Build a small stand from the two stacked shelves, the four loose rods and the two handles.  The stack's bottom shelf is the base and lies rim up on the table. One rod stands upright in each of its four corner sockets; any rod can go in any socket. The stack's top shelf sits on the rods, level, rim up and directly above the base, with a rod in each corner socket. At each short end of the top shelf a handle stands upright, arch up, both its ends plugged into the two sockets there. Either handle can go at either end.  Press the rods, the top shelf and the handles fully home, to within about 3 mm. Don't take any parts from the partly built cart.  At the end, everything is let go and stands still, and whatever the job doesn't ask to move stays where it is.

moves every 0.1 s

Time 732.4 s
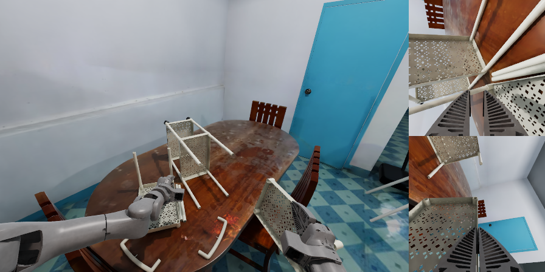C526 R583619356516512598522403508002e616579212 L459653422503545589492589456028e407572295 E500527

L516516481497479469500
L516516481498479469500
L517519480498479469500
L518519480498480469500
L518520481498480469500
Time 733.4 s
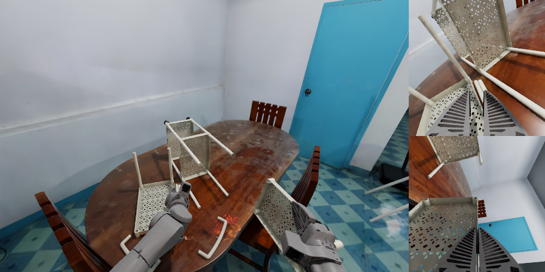C526 R583619356516512598522403508002e616579212 L467661411483547586592538497028e432603271 E500527

L519517487503479470500e545518474
L520517488504480470500
L516513491503485478500
L510509494502489485500
L505504498501494492500
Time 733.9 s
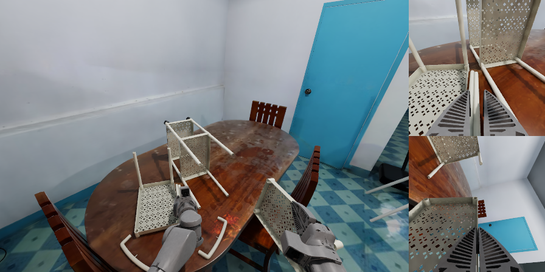C526 R583619356516512598522403508002e616579212 L473667407478550584597503524028e447608264 E500527

L503502499500498497500
hold
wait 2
L500503504
L499504507
L499503511
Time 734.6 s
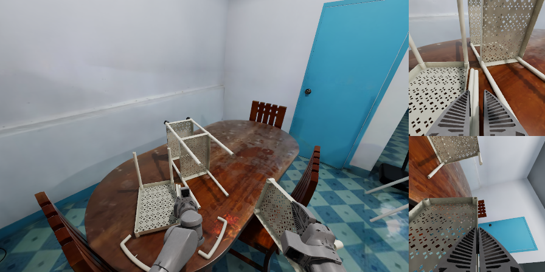C526 R583619356516512598522403508002e616579212 L472669408478551583597502525028e448607265 E500527

L499501512501500498500
L499501511
L499501511
L499502511
L500501511
